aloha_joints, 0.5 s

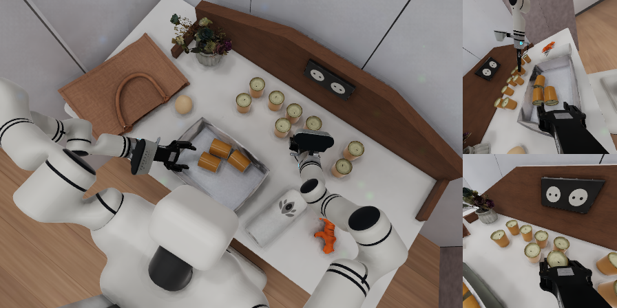R joints 78 97 -15 66 -2 -24 -45, 481 -38 70, 59 32 -75, 47 -88 0, 51. L joints -4 -62 166 91 -41 26 42, 221 219 75, 49 -58 -65, -85 -15 -50, 61. Camera 76 -66 1118, 22 17 -96, 59 -81 -1
[-0.073, -1.086, 2.900, 1.582, -0.721, 0.462, 0.726, 0.98, 1.364, 1.701, -0.253, 1.155, -0.031, -0.418, -0.790, 0.82]

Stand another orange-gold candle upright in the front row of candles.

[-0.070, -1.087, 2.899, 1.578, -0.715, 0.466, 0.722, 0.99, 1.340, 1.722, -0.248, 1.121, -0.052, -0.411, -0.789, 0.60]
